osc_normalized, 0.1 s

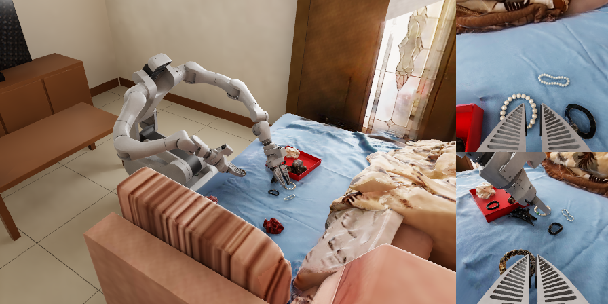R 569 -38 108, 52 53 -67, 71 -70 -1, 9. L 773 103 39, 61 -19 -77, -30 -96 0, 25. Camera 1319 -1300 1257, -46 69 -56, 83 55 0

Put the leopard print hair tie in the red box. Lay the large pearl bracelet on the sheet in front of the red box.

[0.000, 0.000, 0.000, 0.000, 0.000, 0.000, 0.88, 0.001, -0.001, -0.014, 0.000, 0.000, 0.000, 0.57]
